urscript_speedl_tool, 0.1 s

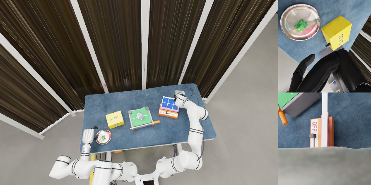R 289 1142 661, -47 87 -17, 23 31 92, 8, tips -15 100 102, -34 110 131, -30 86 77, -42 85 60, -61 80 54. L -365 1141 379, 51 72 47, -6 -52 85, 44, tips 12 90 118, 34 127 143, 31 83 84, 45 84 68, 61 80 58. Camera 1296, -2 83 55, 100 3 0

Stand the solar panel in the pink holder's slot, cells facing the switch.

speedl(in_tool([-0.008, 0.001, 0.014, 0.01, -0.02, -0.01]), a=5) # right
rq_move(255) # right
set_thumb([0.000, 0.000, 0.000]) # right
set_index([0.000, 0.000, 0.000]) # right
set_middle([0.000, 0.000, 0.000]) # right
set_ring([0.000, 0.000, 0.000]) # right
set_little([0.000, 0.000, 0.000]) # right
speedl(in_tool([0.000, 0.000, 0.000, 0.00, 0.00, 0.00]), a=5) # left
rq_move(131) # left
set_thumb([0.000, 0.000, 0.000]) # left
set_index([0.000, 0.000, 0.000]) # left
set_middle([0.000, 0.000, 0.000]) # left
set_ring([0.000, 0.000, 0.000]) # left
set_little([0.000, 0.000, 0.000]) # left
